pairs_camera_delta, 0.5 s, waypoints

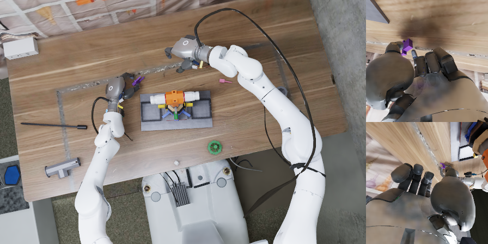R -28 -228 1201, -21 23 95, 50 86 -10, 49, tips -55 -130 241, -52 -191 240, -11 -127 172, 11 -127 167, 23 -134 139. L -218 -181 1410, 42 -18 89, -60 -79 13, 27, tips -71 146 219, -72 185 221, -32 148 127, -13 151 125, 2 166 111. Camera 1384, 0 -16 -99

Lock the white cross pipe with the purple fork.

R: grip=+2 thumb thumb_x=+0 thumb_y=+0 thumb_z=+0 index index_x=+0 index_y=+1 index_z=+0 | L: position x=+1 y=+2 z=+3 rotation rx=-0.2 ry=-0.2 rz=+0.2 grip=-3 ring ring_x=+0 ring_y=+0 ring_z=+0
